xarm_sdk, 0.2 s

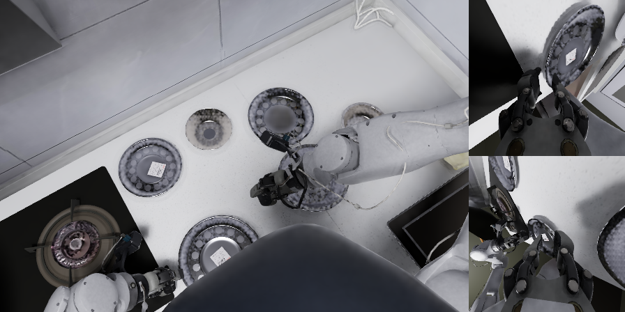R 356 -173 84, 28 62 -74, -34 -65 -68, 21. L 296 88 40, -6 -58 -82, -9 -81 58, 19. Camera 172 3 938, 32 -20 -93, -52 -85 0
right.set_servo_cartesian([355.6, -172.6, 83.8, -137.5, 1.6, -25.8])
right.set_gripper_position(150)
left.set_servo_cartesian([296.0, 88.2, 40.1, 144.7, -0.3, -6.5])
left.set_gripper_position(135)

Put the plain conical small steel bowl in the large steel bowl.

right.set_servo_cartesian([388.4, -180.5, 83.2, -139.0, 1.6, -32.4])
right.set_gripper_position(160)
left.set_servo_cartesian([297.9, 102.4, 56.1, 142.7, -0.7, -5.4])
left.set_gripper_position(139)
